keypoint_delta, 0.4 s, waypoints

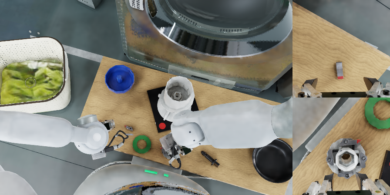R 119 1095 182, 0 100 0, -48 0 88, 37. L -180 1091 258, -9 94 33, -97 0 -25, 80. Camera 1264, 0 95 32, 100 0 0

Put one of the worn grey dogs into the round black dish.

R499504500497499504501499496 L500500500496500499505500501
